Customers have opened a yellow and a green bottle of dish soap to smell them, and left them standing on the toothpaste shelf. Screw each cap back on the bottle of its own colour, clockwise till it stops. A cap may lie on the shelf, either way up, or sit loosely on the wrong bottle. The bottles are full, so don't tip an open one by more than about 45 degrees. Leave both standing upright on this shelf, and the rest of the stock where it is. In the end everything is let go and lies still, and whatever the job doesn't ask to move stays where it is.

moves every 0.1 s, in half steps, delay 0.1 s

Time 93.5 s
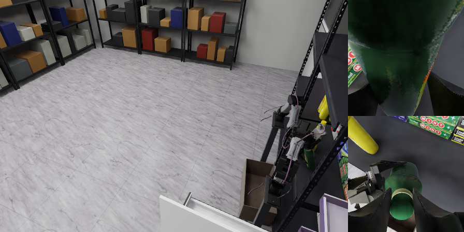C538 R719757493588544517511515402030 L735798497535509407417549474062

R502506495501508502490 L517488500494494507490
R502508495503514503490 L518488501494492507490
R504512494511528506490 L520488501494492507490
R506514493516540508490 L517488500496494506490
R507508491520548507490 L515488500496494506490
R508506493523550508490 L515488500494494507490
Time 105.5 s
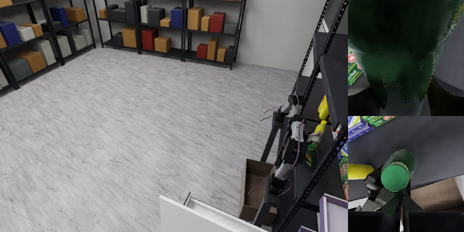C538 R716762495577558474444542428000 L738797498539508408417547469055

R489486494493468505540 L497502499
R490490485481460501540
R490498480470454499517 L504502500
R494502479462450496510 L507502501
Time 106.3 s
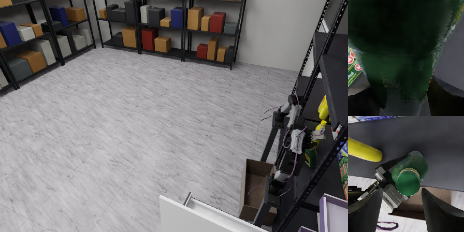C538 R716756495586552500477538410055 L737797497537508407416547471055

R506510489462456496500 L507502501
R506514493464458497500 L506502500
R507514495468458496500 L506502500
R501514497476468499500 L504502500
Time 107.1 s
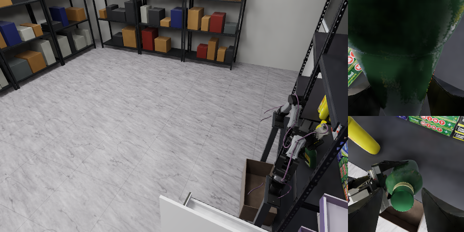C538 R721755493586547518510518402055 L737797497537508407416547471055

R499510503487476499500 L506502500
R499508503489482500500 L504502500
R496508501494488500500 L504502500
R496508501496492500500 L506502500
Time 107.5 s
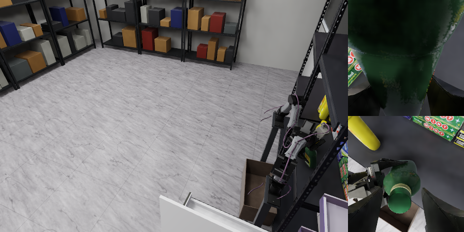C538 R721756493585548523520512403055 L737797497537508407416547471055

R496506501 L506502500
R497506499 L504502500
R497508499 L504502500
R497508499 L506502500
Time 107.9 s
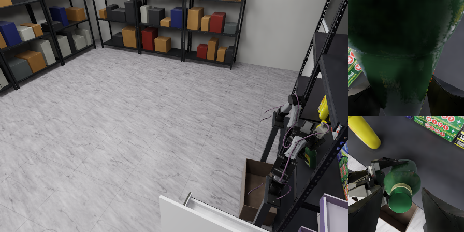C538 R721756493584548524521511403055 L737797497537508407416547471055

R496508500 L506502500
R497508499 L504502500
R497506499 L504502500
R497506499 L504502500
R497506499 L504502500
R497506499 L504502500
R497506499 L506502500
R497506499 L504502500
R498504501 L504502500
L504502500
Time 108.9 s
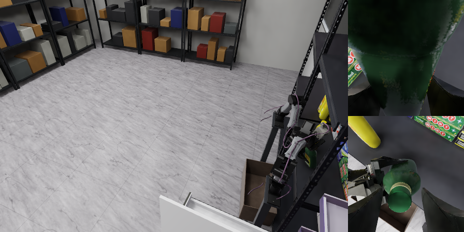C538 R721756493584548524522511403055 L737797497537508407416547471055

L504502500
L504502500
R494502500 L504502500
R487500501499502498500 L504502500
R487500501
R491500499
R495502498
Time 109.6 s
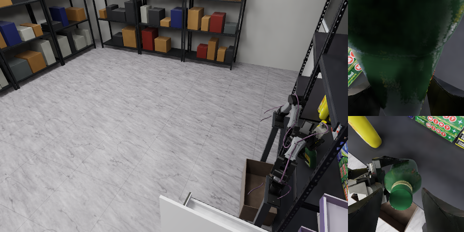C538 R720756493585547525522511403055 L737797497537508407416547471055

R497502497500504500460
R497502497500504500460
R497502497500504500463
R497502497500504500470
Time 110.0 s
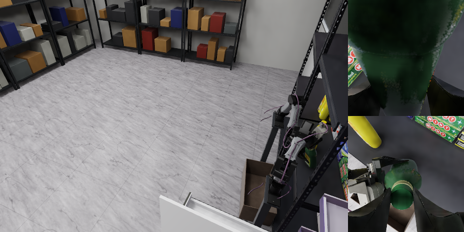C538 R720756493585547525522511403031 L737797497536508407416547471055

R497504497500504500470
R497504497500504500470
R499504496503510503490
R499506496506516504490
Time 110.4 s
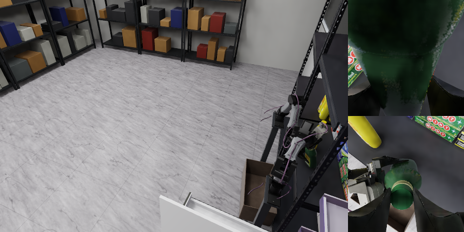C538 R720756493585547524522511403031 L737797497536508407417547471055

R500506496514530507490
R504508494521542509490
R507500491528552510490 L505500502
R500500500500500500490 L510498504498492501490
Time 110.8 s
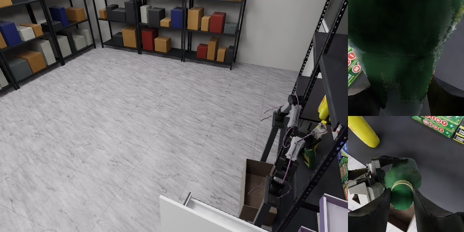C538 R718757493585549519515513402032 L735797497534509406416547474055

R500500500500500500490 L510498504498492501490
R498506501 L508498503498494501490
R498508501
R498508501
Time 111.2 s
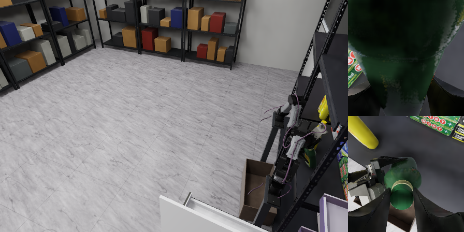C538 R718757493586548518513513402032 L736797497536508407417548472055

R498508501500500504525
R497508499500500504525
R498508501500500504522
R498506501 L495506498
R498506501 L492506497503506501490
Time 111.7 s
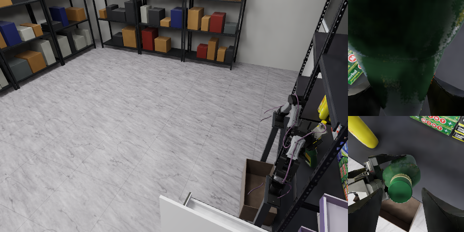C538 R718757493585549518514513402055 L738796498539507408417547468055

R498506501 L491506495503506501490
R498504501 L491506495502506499490
R490488497 L492506497502506499490
R483470494 L492506497504506499490
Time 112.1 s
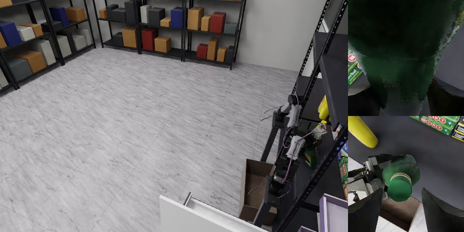C538 R718758493585550517513511402055 L738796498540507408417546468055

R481446495 L492506497504506499490
R483426500509502494500 L491506495504506499490
R490442502509504494500 L491506495504506499490
R497462503507504495500 L491506495502506499490
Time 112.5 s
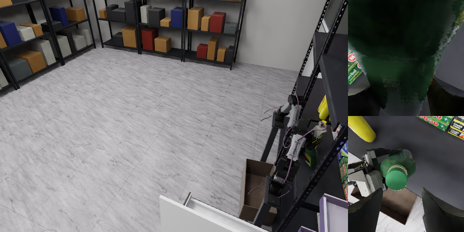C538 R714753491584552517514511402056 L738796498540507408417546468055

R501478504505504496500 L494504496501506502490
R501482504503504497500 L497504497500506504490
R503482503505504496500 L503502501496506510490
R503482503506504498500 L509502505493506516490
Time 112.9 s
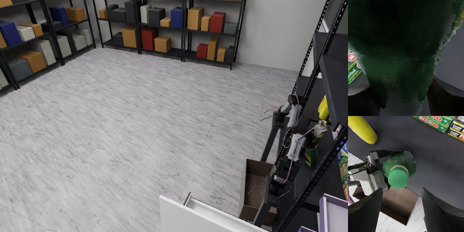C538 R714751491584551517513511402056 L738796498540507408417545467055

R503482501506504498500 L515502511489506522490
R503482501 L518502517489506526490
R503482503 L518496517486508529490
R503482501 L518496519485508532490
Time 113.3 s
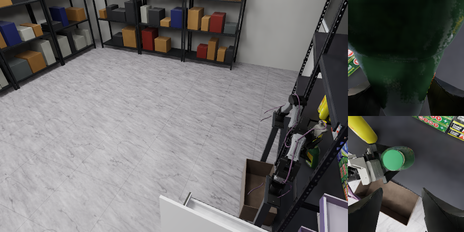C538 R714752491584551517513511402056 L741797499540505408413533464055

R503482501 L518498519485508532490
R503482501 L516500517487508531490
R503482501 L513500516487508527490
R503482501 L509502516488508524490
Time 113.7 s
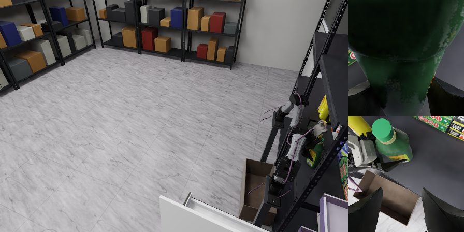C538 R714751491584551517513512402056 L746797501540503408409516461055

R503484501 L504502516493508520490
R501490502 L501504513496510517490
R501496502 L498504512496510512490
L494504511499510507490
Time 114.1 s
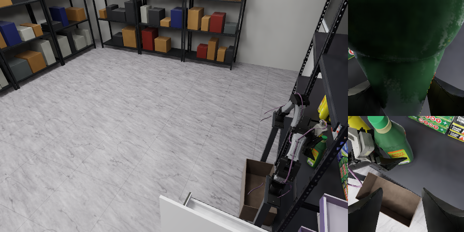C538 R714750491585550517512513402056 L749797502540502408408504460055

L490504508500510504490
L490504508503510501490
L490504506503510501533
L488504507503508501533
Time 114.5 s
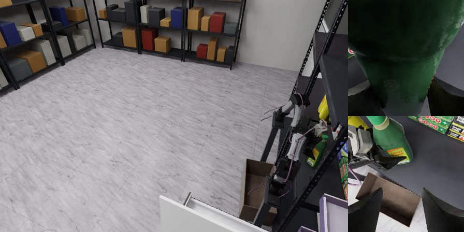C538 R714750491585550517512513402056 L749796502540501408408501460056

L489508509504508500528
L491548510517508500500
L490572508523508497500
L490574508523508497500
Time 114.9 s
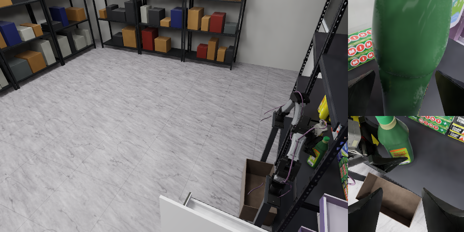C538 R714749491585550517512513402056 L749787502540493409408496460087

L490574508523508497500
L487574516525508497500
L484574524525508497500
L476572546525508497500
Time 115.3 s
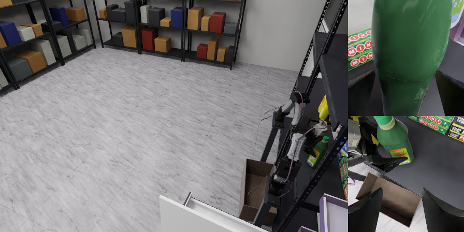C538 R714749491585550517512513402056 L749787502540492409408496460087

L469572568525508497500
L462576582527508498500
L461578580529506497500
L468578575529506497500
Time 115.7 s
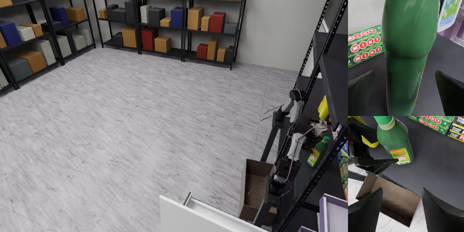C538 R714749491585550517512513402056 L745785511538492408408495462087

L476578559526504496500
L480580553526504496500
L482584551528504495500
L483584550530506494500
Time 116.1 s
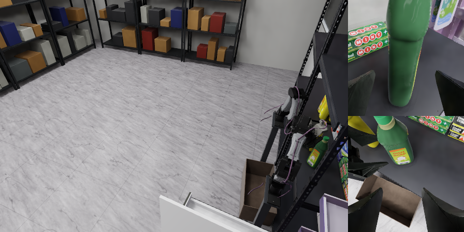C538 R714749491585550517512513402056 L743784516539491408408494462087

L484578545527506493500
L484578541527506493500
L485582536527506493500
L486582536527506493500
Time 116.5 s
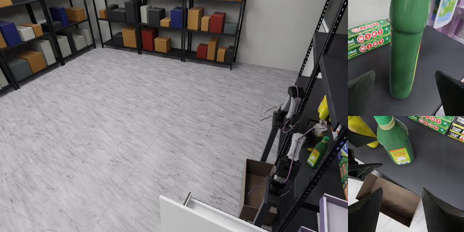C538 R714749491585550517512513402056 L741784520539491408408494462087

L487580538529506492500
L485580538529506492500
L487578533527506493500
L490584528529506492500
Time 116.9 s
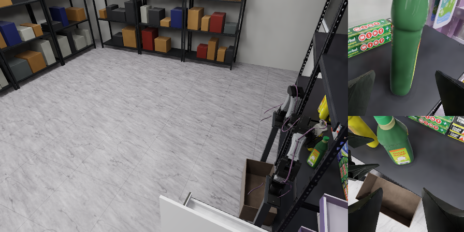C538 R714749491585550517512513402056 L741783522539491408408493461087

L491584525529506492500
L490582523529506492500
L490582523529508492500
L490582523529508492500
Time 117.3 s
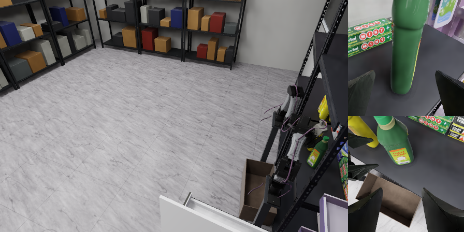C538 R714749491585550517512513402056 L741783523540491409408493461087

L490582523529508492500
L490582523529508492500
L492584523529508492500
L492584523529508492500
L492584523529506492500
L492584523529506492500
L491584521529506492500
L489584522529508492500
L489584522529508492500
L489584522529508492500
L489584522529508492500
L491584521529508492500
L491584521529508492500
L492572516525506492500
L491568515523506493500
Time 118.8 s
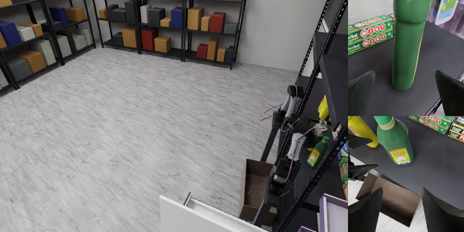C538 R714749491585550517512513402056 L741785524540493408408494461087

L491568515523506493500
L491568515523506493500
L491568515523506493500
L493568514524506495500
L493558509519506494500
L493538505514504497500
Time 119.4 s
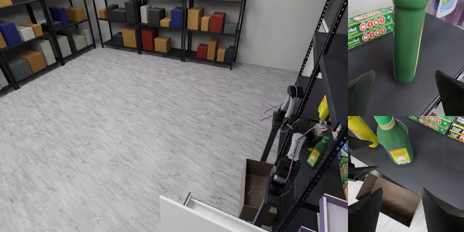C538 R714749491585550517512513402056 L740790525539498408408498461087

L494528502509504496500
L495526504509504496500
L495526504509504496500
L495524504509504496500
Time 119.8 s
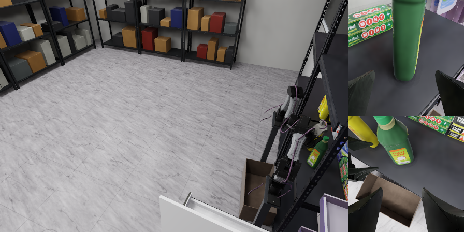C538 R714749491585550517512513402056 L740791525538498408408498462087

L497524503509504496500
L495524504507504497500
L495524504509504496500
L497524503509504496500
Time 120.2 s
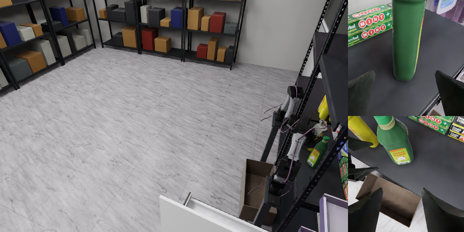C538 R714749491585550517512513402056 L740791525538498408408498462087

L496524501507504497500
L497524503507504497500
L497524503507502497500
L497524503507502497500
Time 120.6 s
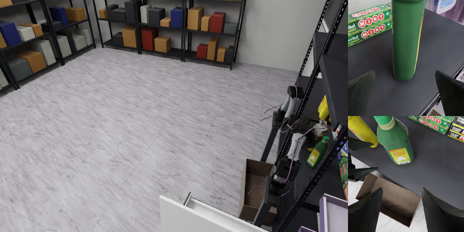C538 R714749491585550517512513402056 L740791525538498407407498462087

L497524503507502497500
L497522503507502497500
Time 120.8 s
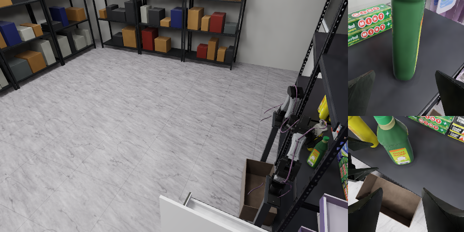C538 R714749491585550517512513402056 L740791525538499407407498462087

done
